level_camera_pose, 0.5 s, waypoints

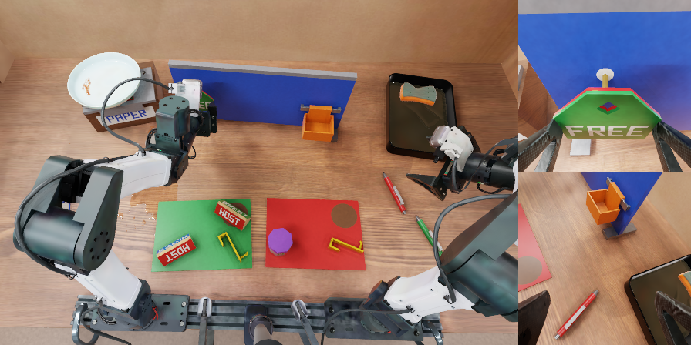R 359 618 347, -54 62 57, 53 -27 80, 94. L -151 659 521, 9 38 92, 100 1 -10, 81. Camera 799, 1 89 45, 100 -1 0
R590654337446562557553473580094 L462665380509538592600501490081

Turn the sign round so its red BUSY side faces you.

R563650338422556527549528583095 L480661367549515586585516449041
